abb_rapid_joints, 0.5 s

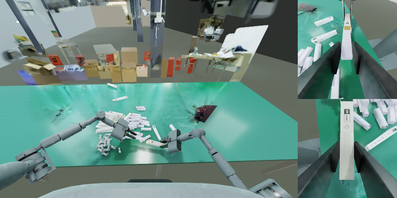R joints 120 -73 -117 -82 56 76 -57, 418 -100 89, 13 60 -79, 98 -21 0, 28. L joints -124 -67 142 -80 -88 62 78, 467 123 138, -15 -78 -61, -98 20 0, 23. Base. Camera 71 1 880, 76 0 -65, 0 -100 -1
T_ROB_R: MoveAbsJ [120.4,-73.2,-116.9,-81.6,56.2,75.6,-56.9], vmax, fine, tool0;
T_ROB_R: g_MoveTo 28.4;
T_ROB_L: MoveAbsJ [-123.6,-66.7,142.3,-79.6,-87.8,62.0,78.1], vmax, fine, tool0;
T_ROB_L: g_MoveTo 23.4;
Set_base [0.0,0.0,0.0];

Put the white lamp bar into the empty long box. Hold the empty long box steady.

T_ROB_R: g_MoveTo 26.4;
T_ROB_L: MoveAbsJ [-123.3,-67.3,142.6,-79.1,-87.4,61.5,78.1], vmax, fine, tool0;
T_ROB_L: g_MoveTo 21.2;
